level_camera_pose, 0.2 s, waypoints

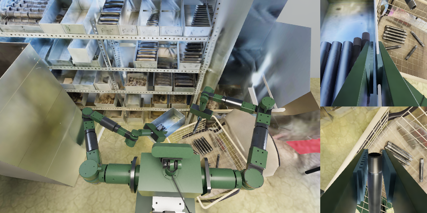R 298 1191 649, 10 99 4, 88 -7 -48, 16. L 30 1160 524, 64 70 33, 62 -21 -76, 3. Camera 1463, 0 84 54, 100 1 0
R575798412510599504588493452016 L508790381564570533562479424003

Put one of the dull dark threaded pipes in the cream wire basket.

R612853362503600502594498467000 L507790381563570533562479425000
